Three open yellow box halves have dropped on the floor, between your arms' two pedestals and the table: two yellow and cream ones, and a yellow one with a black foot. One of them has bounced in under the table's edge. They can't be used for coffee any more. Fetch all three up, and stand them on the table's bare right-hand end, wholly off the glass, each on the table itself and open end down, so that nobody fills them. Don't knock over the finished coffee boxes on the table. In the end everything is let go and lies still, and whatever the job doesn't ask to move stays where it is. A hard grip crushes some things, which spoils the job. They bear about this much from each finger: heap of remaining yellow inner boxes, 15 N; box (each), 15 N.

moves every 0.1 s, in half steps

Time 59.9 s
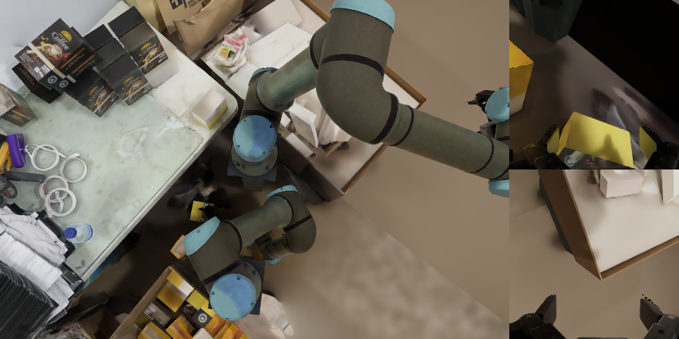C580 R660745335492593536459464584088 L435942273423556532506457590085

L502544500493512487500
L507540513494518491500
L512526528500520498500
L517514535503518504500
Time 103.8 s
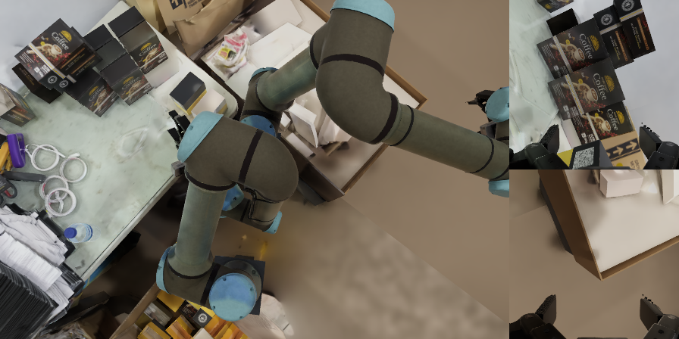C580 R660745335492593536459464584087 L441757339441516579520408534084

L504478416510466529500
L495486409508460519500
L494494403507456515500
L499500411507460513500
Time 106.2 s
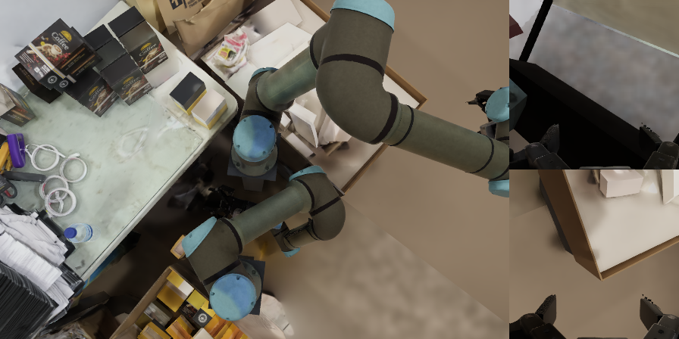C580 R660745335492593536459464584087 L451873289405510530523456587084

L444626476473506507500
L431632469473504507500
L414632455471500508500
L407628449471496506500
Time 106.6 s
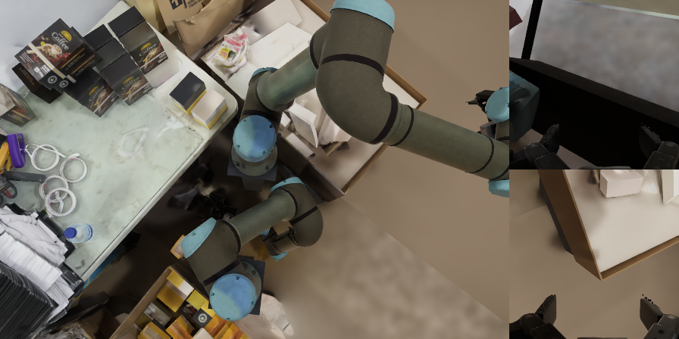C580 R660745335492593536459464584087 L440895284405511531526471592084

L409602442474492503500
L418580443478488502500
L440552453484488501500
L454538464488488500500
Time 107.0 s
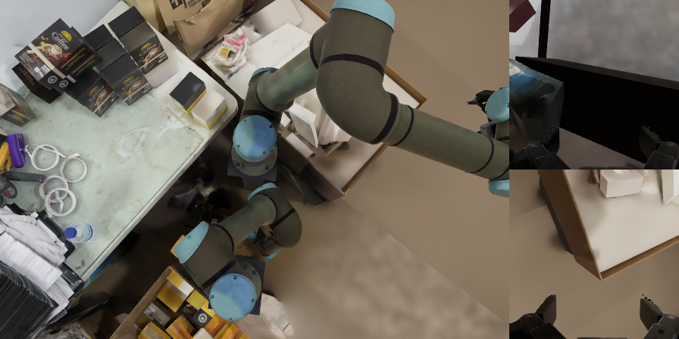C580 R660745335492593536459464584087 L424912273403513521520486597084

L480516483494494499500
L493506493
hold
hold
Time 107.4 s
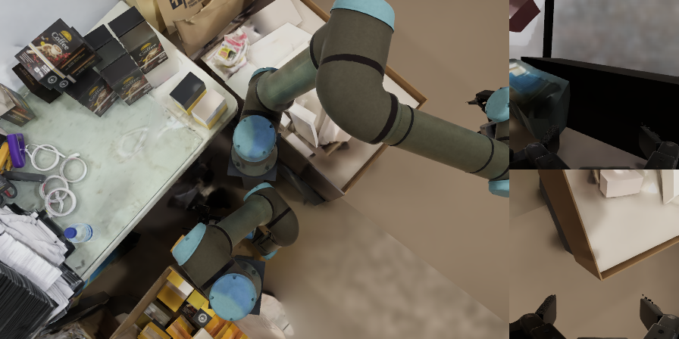C580 R660745335492593536459464584087 L422913271403514519518488598084

hold
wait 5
L480514479494492499500
L462528461490482500500
L445534435483468497500
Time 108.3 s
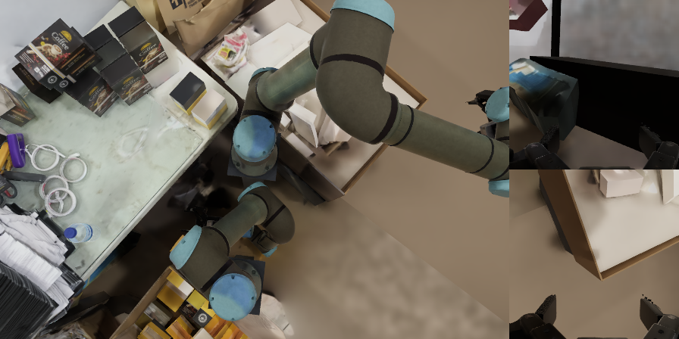C580 R660745335492593536459464584087 L419915268402515514513491599084

L443528425483462495500
L446518429488458492500
L452512442497456493500
L452502454502454491500
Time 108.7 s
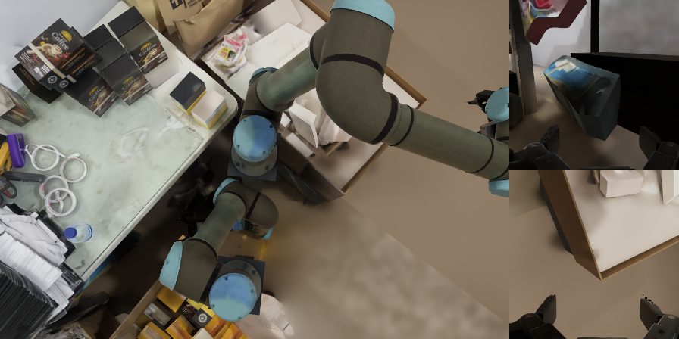C580 R660745335492593536459464584087 L408919254403520483483498598084

L449498459502454491500
L438498443501456494500
L430500420497454494500
L432508403495458493500
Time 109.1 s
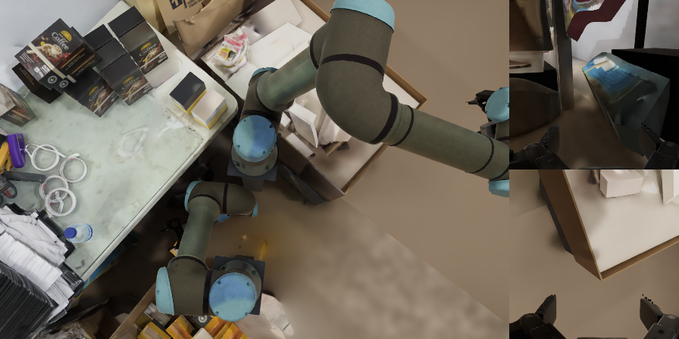C580 R660745335492593536459464584087 L399919244412523460458500591084

L443518403496462491500
L455532448504472489500
L463540489512476489500
L473540550520484490500
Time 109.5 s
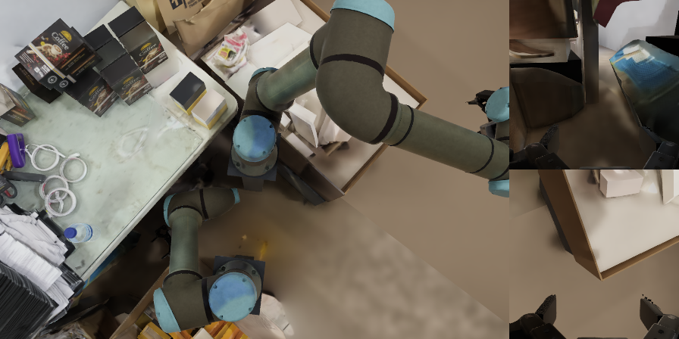C580 R660745335492593536459464584087 L389925234425531442439501579084

L481538579525490491500
L497544621530494488500
L510554639535496483500
L537568629536494475500
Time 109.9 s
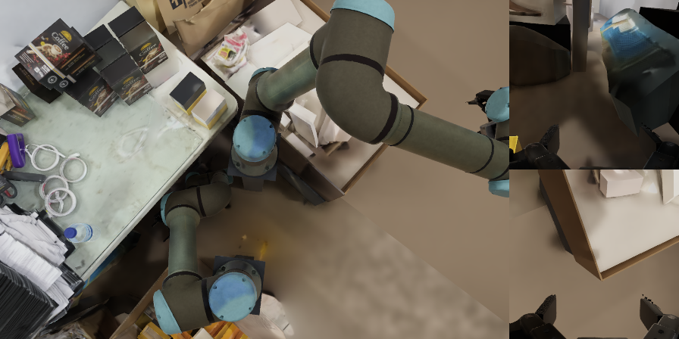C580 R660745335492593536459464584087 L389934255431549447435491576084

L555574604533492471500
L575576559522490467500
L582572533516492464500
L571556499506494468500
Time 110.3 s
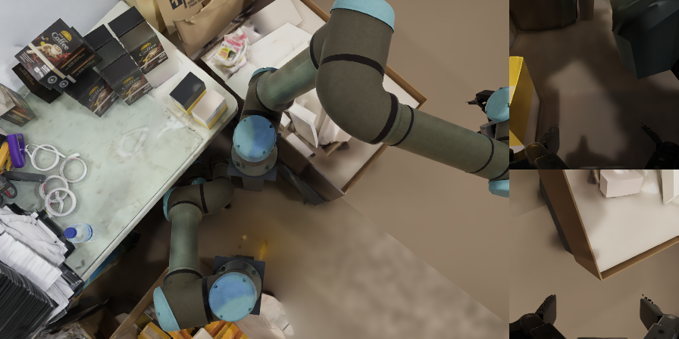C580 R660745335492593536459464584087 L402947266447569452430495571084

L555540489502496477500
L527516493500498490500
L513508495
L501500496
